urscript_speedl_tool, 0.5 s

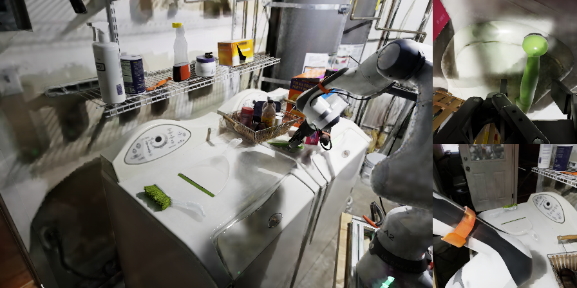R 395 647 1154, -40 86 32, -40 15 -90, 51. Camera 673, 2 50 87, 100 -4 0

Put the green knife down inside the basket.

speedl(in_tool([-0.007, 0.004, -0.017, -0.05, -0.04, -0.02]), a=5)
rq_move(104)
